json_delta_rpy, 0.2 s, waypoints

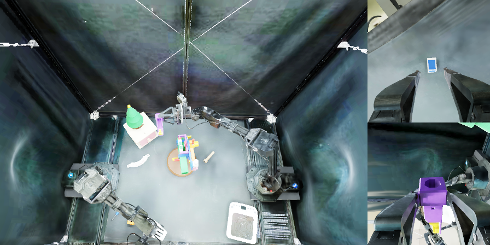R 251 118 344, -14 99 0, 0 0 -100, 36. L -228 144 27, 0 0 -100, 47 88 -1, 32. Camera -217 19 1256, 44 -1 -90, 1 -100 2

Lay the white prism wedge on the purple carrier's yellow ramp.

{"right": {"position": {"x": 0.7, "y": -0.4, "z": 0.0}, "rotation": {"roll": -0.1, "pitch": -0.7, "yaw": 0.0}, "grip": 0.00}, "left": {"position": {"x": 0.9, "y": 0.4, "z": -6.8}, "rotation": {"roll": 0.0, "pitch": -0.2, "yaw": 0.5}, "grip": 0.51}}
